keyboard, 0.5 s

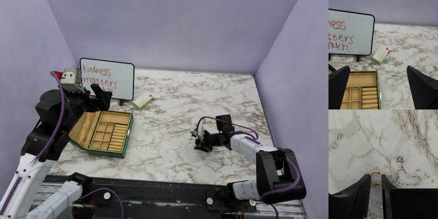R 179 859 392, -70 67 23, 23 -9 97, 19. L -219 536 442, 25 14 96, 95 -23 -22, 87. Camera 900, 2 82 57, 100 -3 0

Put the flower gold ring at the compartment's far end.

R> a62 r22 w21 i1 e1 j3 x6
